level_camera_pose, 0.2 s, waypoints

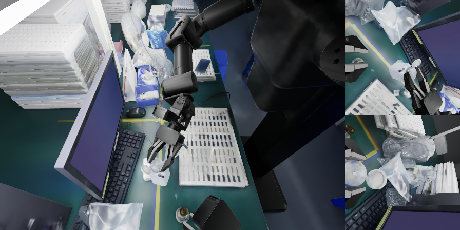R -53 504 199, -45 45 -77, -81 16 56, 45. L 44 431 32, -47 77 44, 69 0 72, 18. Camera 681, 0 78 62, 100 1 0
R487626300455545423419516556045 L511608258453577544569500572018

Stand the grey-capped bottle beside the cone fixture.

R493631290468549419408503538000
